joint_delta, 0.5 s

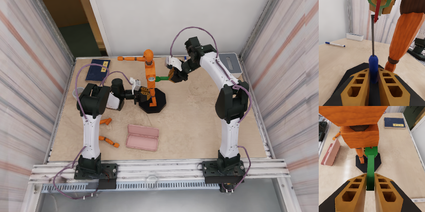R joints 17 120 114 -66 -41 -63, 413 -64 205, 4 70 -72, 100 -5 0, 14. L joints -13 133 60 62 73 0, 401 47 78, 6 -100 -5, -98 -7 21, 15. Camera -171 4 939, 50 -1 -87, -2 -100 0

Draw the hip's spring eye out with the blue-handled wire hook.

R510523517513473496486 L503515495489497505485
